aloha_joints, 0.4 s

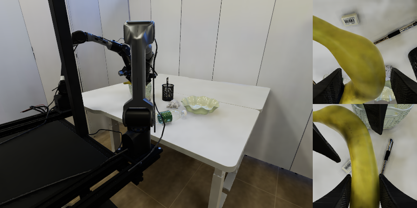R joints 38 106 -73 23 31 -38, 331 24 141, 30 51 -81, 87 -49 1, 31. L joints -21 106 -80 -29 59 -104, 351 85 140, 5 -47 -88, 99 11 -1, 63. Camera -314 -659 376, 70 62 -36, 66 -75 -1
[-0.364, 1.842, -1.404, -0.499, 1.023, -1.810, 0.63, 0.666, 1.845, -1.277, 0.400, 0.533, -0.663, 0.31]

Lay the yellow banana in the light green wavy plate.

[-0.321, 1.786, -1.470, -0.463, 1.156, -1.800, 0.52, 0.628, 1.829, -1.261, 0.390, 0.545, -0.632, 0.00]
